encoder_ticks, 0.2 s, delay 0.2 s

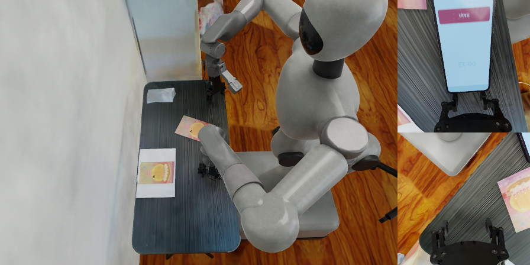R joints 72 70 -87 -117 0 3 79, 293 -222 74, -12 12 -99, 71 70 0, 70. L joints -88 37 113 -108 -17 48 -56, 337 129 17, 0 1 -100, -95 31 0, 43. Camera 386 589 1068, -1 -53 -85, -100 2 0
2868,2845,1058,717,2046,2079,2952,70,1047,2465,3332,817,1851,2595,1415,43

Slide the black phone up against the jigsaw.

2900,2842,989,650,1970,2027,2939,70,1089,2368,3285,827,1854,2661,1408,43
